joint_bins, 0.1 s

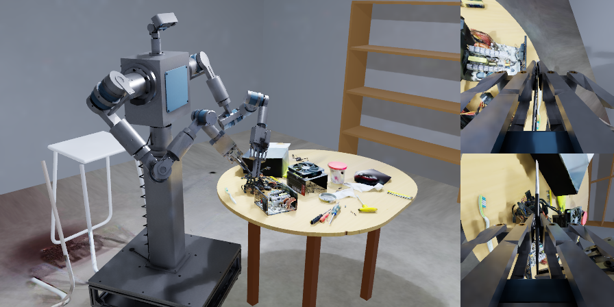R joints 132 -94 -140 -100 28 86 -67, 360 109 137, 40 52 -75, 62 46 64, 7. L joints -115 -83 138 -105 -43 79 -16, 447 9 146, 9 -65 -75, -69 -59 43, 4. Camera 940 -1680 883, -32 88 -34, 94 34 0

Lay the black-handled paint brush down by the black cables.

128 128 128 128 128 128 128 0 129 128 128 127 128 128 128 0
